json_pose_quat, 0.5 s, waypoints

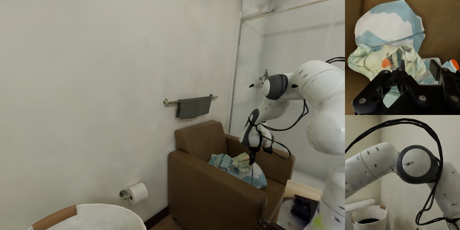R 353 -604 -124, 10 -25 -96, -26 93 -27, 50. Camera 131 530 458, 64 -73 -24, -75 -66 1
{"arm": {"position": [0.353, -0.604, -0.124], "rotation": [0.031, -0.139, 0.981, -0.133], "gripper": 0.050}}

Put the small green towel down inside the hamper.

{"arm": {"position": [0.359, -0.620, -0.160], "rotation": [0.018, -0.132, 0.983, -0.130]}}
